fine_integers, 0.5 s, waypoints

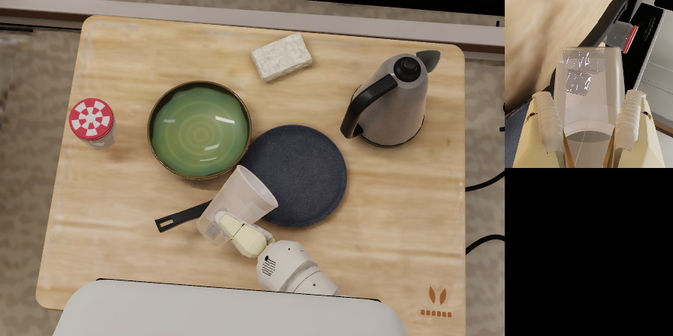R 419 22 95, 64 69 -34, -2 45 89, 72. Camera 147 -27 1333, 29 2 -96, 7 -100 0
41923,2152,9517,4553,21263,13154,7219

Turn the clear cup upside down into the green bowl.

43845,1282,9669,8557,20549,15676,6552
